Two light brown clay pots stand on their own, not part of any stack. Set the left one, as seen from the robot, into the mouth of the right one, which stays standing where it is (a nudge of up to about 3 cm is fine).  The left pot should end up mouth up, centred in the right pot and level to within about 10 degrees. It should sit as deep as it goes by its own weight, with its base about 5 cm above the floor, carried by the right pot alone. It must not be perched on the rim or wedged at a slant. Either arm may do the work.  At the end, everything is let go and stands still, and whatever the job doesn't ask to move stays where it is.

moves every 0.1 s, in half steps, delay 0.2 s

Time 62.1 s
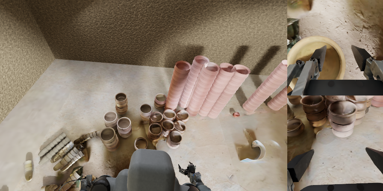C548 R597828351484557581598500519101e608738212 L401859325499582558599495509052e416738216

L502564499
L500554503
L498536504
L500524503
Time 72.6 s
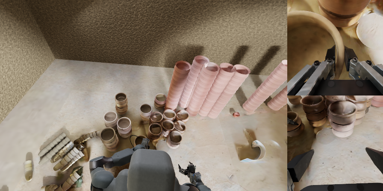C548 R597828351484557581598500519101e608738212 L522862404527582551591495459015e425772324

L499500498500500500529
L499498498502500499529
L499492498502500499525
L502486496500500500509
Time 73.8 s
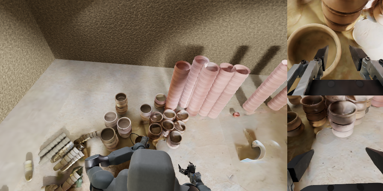C548 R597828351484557581598500519101e608738212 L519845401526582551591496459043e417767326

hold
hold
hold
hold
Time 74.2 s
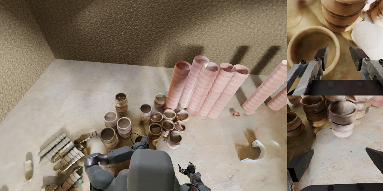C548 R597828351484557581598500519101e608738212 L520842401527582551591496459043e416765328

hold
hold
hold
hold
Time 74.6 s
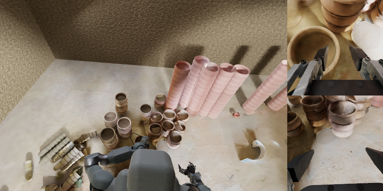C548 R597828351484557581598500519101e608738212 L520842401527582551591496459043e416765328

hold
hold
hold
hold
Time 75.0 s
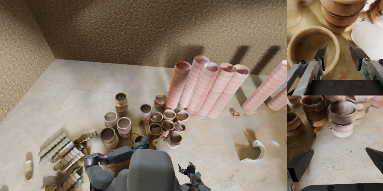C548 R597828351484557581598500519101e608738212 L520842401527582551591496459043e416765328

hold
hold
hold
hold
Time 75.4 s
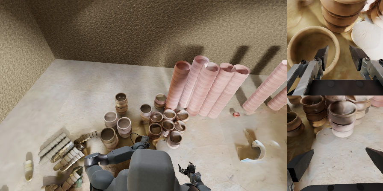C548 R597828351484557581598500519101e608738212 L520842401527582551591496459043e416765328

done
